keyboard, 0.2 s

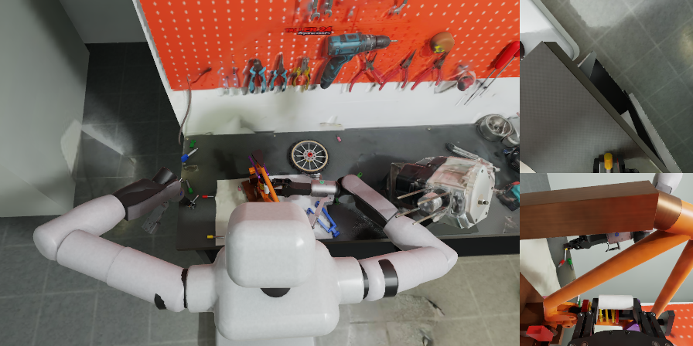R 39 971 466, -100 5 8, -4 -99 9, 45. L -265 1133 471, 11 98 16, -83 0 56, 24. Camera 1152, 1 88 47, 100 -1 0

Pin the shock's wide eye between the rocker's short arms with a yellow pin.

R> x14 L> f3 x13
